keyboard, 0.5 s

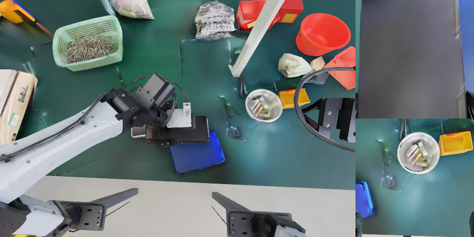R 302 311 113, -1 88 47, 100 1 0, 98. L -18 527 143, 48 88 -2, 3 -3 -100, 97. Camera 619, -2 95 32, 100 2 0

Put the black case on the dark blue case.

L> d24 f6 s11 q5 x14
